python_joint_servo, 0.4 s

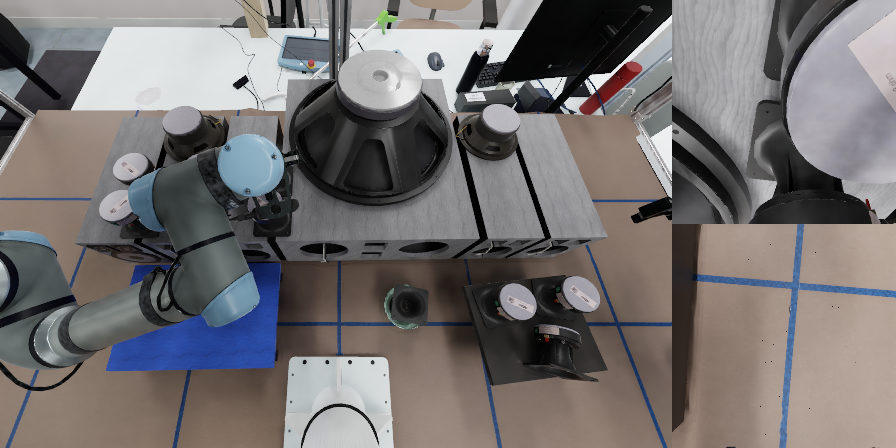R joints 87 -98 99 -86 133 2, 443 -808 186, 0 -3 -100, 7 -100 3, 87. L joints -34 -131 -115 -70 -76 98, 544 163 285, 58 16 -80, -27 96 0, 81. Camera 165 11 811, 39 -1 -92, -1 -100 1
right.servo_j([1.511, -1.702, 1.721, -1.497, 2.319, 0.039])
right.gripper.move(0.087)
left.servo_j([-0.594, -2.284, -2.009, -1.225, -1.333, 1.718])
left.gripper.move(0.081)

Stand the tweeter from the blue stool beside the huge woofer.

right.gripper.move(0.088)
left.servo_j([-0.589, -2.276, -2.009, -1.233, -1.328, 1.719])
left.gripper.move(0.041)
